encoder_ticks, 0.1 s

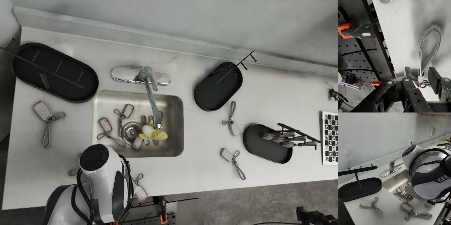R joints 100 33 -74 -149 23 126 102, 303 56 181, -35 -37 -86, 93 -23 -28, 30. Camera 441 204 1018, 15 -36 -92, -4 -93 36
3191,2425,1210,358,2313,3477,3203,30

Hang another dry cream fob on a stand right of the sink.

3182,2432,1221,360,2315,3482,3202,31
